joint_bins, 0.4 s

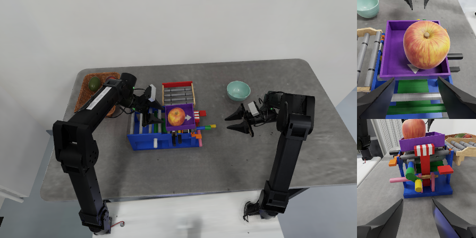R joints -16 126 83 -88 -72 -129, 343 -225 106, -1 97 -26, 99 -2 -11, 41. L joints -17 110 95 -57 47 68, 369 64 171, -4 -74 -67, -100 5 0, 61. Camera -134 23 865, 57 -4 -82, -8 -100 -1

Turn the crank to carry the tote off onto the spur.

128 128 128 128 128 128 119 130 128 130 124 129 130 177
